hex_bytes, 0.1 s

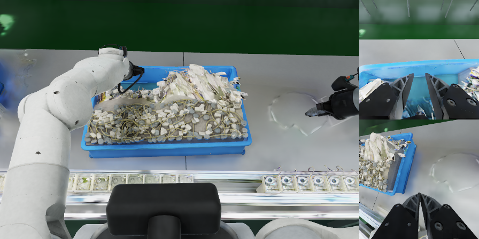R 451 638 443, -38 86 33, 91 31 26, 0. L -180 748 719, 8 76 64, 100 -5 -6, 27. Camera 850, 3 84 55, 100 -3 0

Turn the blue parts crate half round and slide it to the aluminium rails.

800800800800800800FFF86B79675181685C803CD8
